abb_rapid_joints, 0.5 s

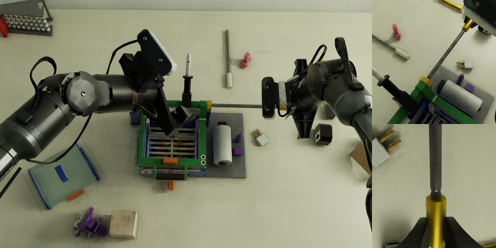R joints 9 104 -72 -4 48 -80, 391 -258 107, 26 -2 -97, 97 0 26, 15. L joints -33 92 -73 -40 36 51, 336 -2 257, 40 -66 -64, -84 -54 3, 99. Camera 3 2 849, 42 -3 -91, 0 -100 4
T_ROB_R: MoveAbsJ [9.1,103.8,-71.7,-3.6,48.2,-80.3], vmax, fine, tool0;
T_ROB_R: g_MoveTo 14.8;
T_ROB_L: MoveAbsJ [-33.3,91.9,-73.3,-39.9,36.0,50.6], vmax, fine, tool0;
T_ROB_L: g_MoveTo 98.5;

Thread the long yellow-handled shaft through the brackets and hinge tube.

T_ROB_R: MoveAbsJ [11.7,104.5,-72.6,-4.4,49.1,-77.2], vmax, fine, tool0;
T_ROB_R: g_MoveTo 8.7;
T_ROB_L: g_MoveTo 99.8;
